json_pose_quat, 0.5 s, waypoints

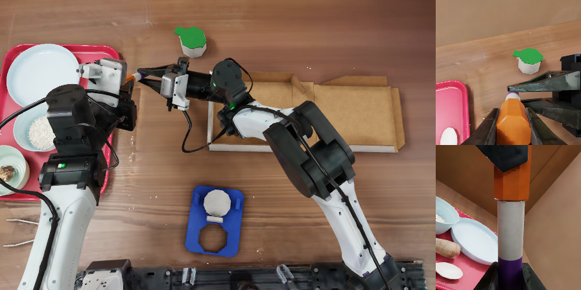R 426 197 166, 17 98 11, 76 -20 61, 15. L 377 220 228, 85 -25 -47, -28 -96 0, 18. Camera 45 44 905, 29 0 -96, -2 -100 -1
{"right": {"position": [0.426, 0.197, 0.166], "rotation": [0.265, -0.344, -0.572, -0.696], "gripper": 0.015}, "left": {"position": [0.377, 0.220, 0.228], "rotation": [0.073, 0.849, -0.120, 0.509], "gripper": 0.018}}

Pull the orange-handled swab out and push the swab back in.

{"right": {"position": [0.423, 0.198, 0.164], "rotation": [0.268, -0.345, -0.573, -0.693], "gripper": 0.000}, "left": {"position": [0.344, 0.229, 0.276], "rotation": [0.070, 0.846, -0.119, 0.515], "gripper": 0.000}}
